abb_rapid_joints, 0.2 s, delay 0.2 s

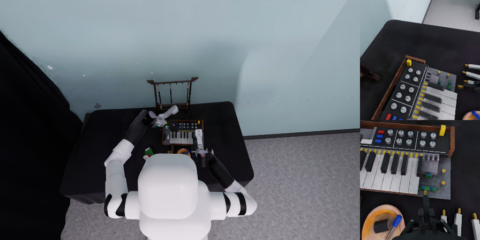R joints 9 28 -34 -117 73 46 -62, 436 -135 79, 67 6 -74, 7 -100 -1, 10. L joints -59 21 53 -61 -16 34 -56, 566 1 132, 22 -66 -72, -95 -31 0, 30. Camera -148 -30 1257, 57 1 -82, -1 -100 -1
T_ROB_R: MoveAbsJ [9.1,28.3,-33.5,-117.2,73.1,46.3,-62.3], vmax, fine, tool0;
T_ROB_R: g_MoveTo 9.5;
T_ROB_L: MoveAbsJ [-58.6,20.6,53.4,-60.8,-16.1,34.5,-55.6], vmax, fine, tool0;
T_ROB_L: g_MoveTo 30.3;

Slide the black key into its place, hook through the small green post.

T_ROB_R: MoveAbsJ [13.3,26.4,-37.4,-110.7,63.3,37.5,-58.0], vmax, fine, tool0;
T_ROB_R: g_MoveTo 0.0;
T_ROB_L: g_MoveTo 29.8;
